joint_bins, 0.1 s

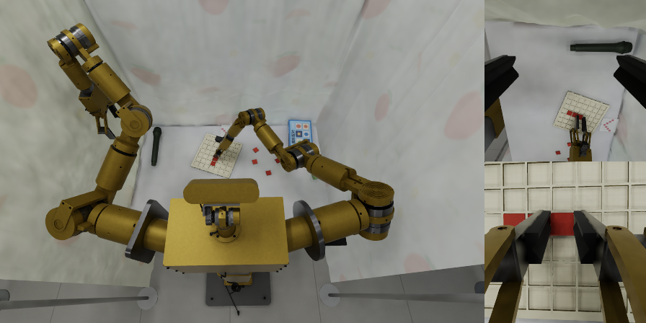R joints -35 107 90 -32 7 73 -42, 485 95 28, 8 40 -91, 94 -35 -7, 24. L joints -35 108 -152 -64 114 134 -40, 404 467 392, 0 3 -100, 100 2 0, 91. Camera -200 -48 1248, 46 0 -89, -1 -100 -1

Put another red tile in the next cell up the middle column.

129 127 124 129 133 128 129 55 128 128 128 128 128 128 128 255
